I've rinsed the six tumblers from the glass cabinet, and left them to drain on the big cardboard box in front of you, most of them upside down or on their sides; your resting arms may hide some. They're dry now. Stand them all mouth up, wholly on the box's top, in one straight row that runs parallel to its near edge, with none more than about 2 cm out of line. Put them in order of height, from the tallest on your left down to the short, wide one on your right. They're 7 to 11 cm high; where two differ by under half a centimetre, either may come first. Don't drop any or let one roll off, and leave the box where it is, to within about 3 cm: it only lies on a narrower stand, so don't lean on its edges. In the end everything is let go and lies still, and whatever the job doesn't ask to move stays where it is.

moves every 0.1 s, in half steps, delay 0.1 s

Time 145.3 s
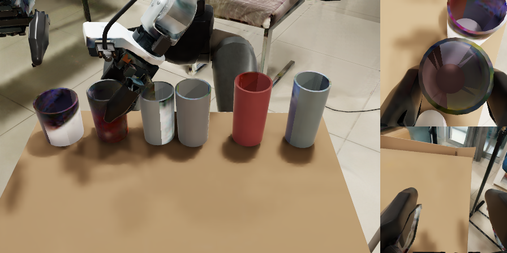C541 R445564350514535407401502486065e432547439 L467596374438576481470499595056e520544417

hold
hold
hold
L500502500500498500514
L500502500500498500510
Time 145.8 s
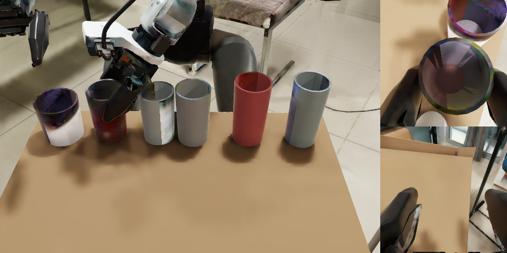C541 R445564350514535407401502486065e432547439 L466596374438576480470500595061e520544417

L500502502500500500508
L502502502
hold
L502502502
L510482503
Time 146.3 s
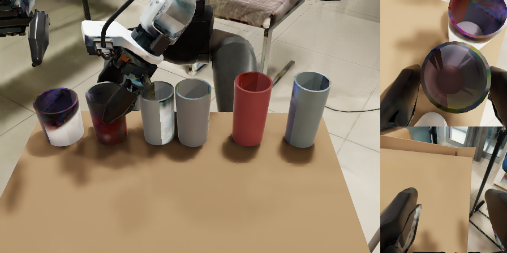C541 R445564350514535407401502486065e432547439 L466596374438576480469500595066e521544417

L516458505
L521430508
L519414511
L523406514
L523402514
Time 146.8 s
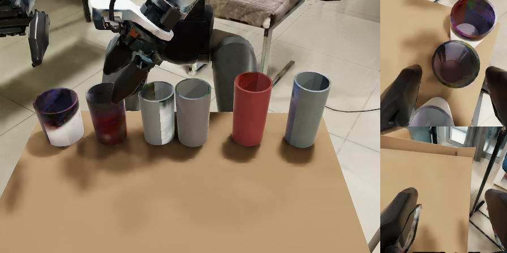C541 R445564350514535407401502486065e432547439 L472581375439577479470502595066e528545415

L521406512
L521416510
L514448505
L506474502
L502490500
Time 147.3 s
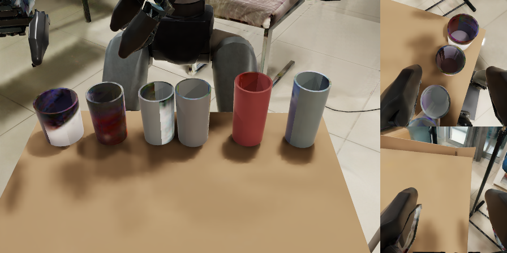C541 R445564350514535407401502486065e432547439 L475569377439577480470501595066e532542412

L502492496
L500494496
L500494494
L500494496
L500496498
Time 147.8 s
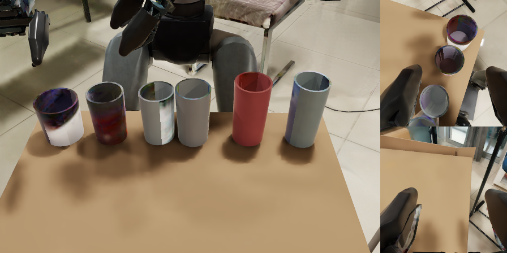C541 R445564350514535407401502486065e432547439 L475568376438576480470501595066e532542412

hold
hold
hold
hold
hold
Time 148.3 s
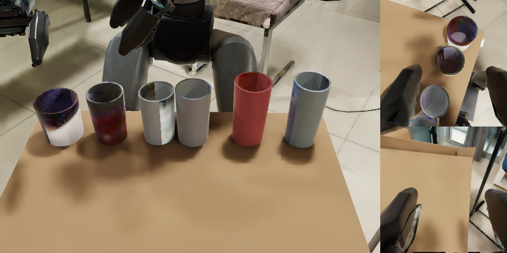C541 R445564350514535407401502486065e432547439 L475568376438576480470500595066e532542412

hold
hold
hold
hold
hold
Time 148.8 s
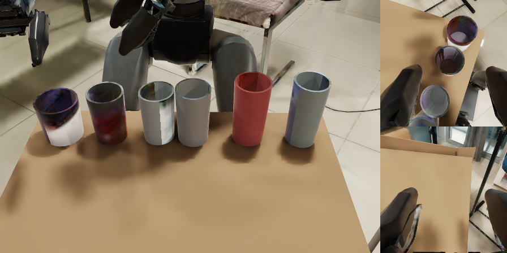C541 R445564350514535407401502486065e432547439 L475568376438576480470500595066e532542412

hold
hold
hold
hold
hold
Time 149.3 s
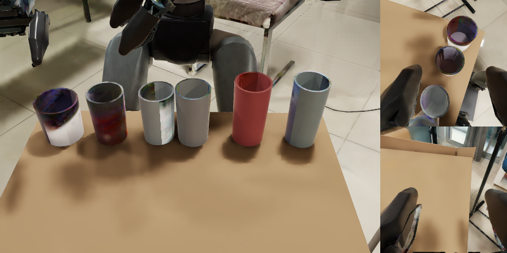C541 R445564350514535407401502486065e432547439 L475568376438576480470500595066e532542412

done
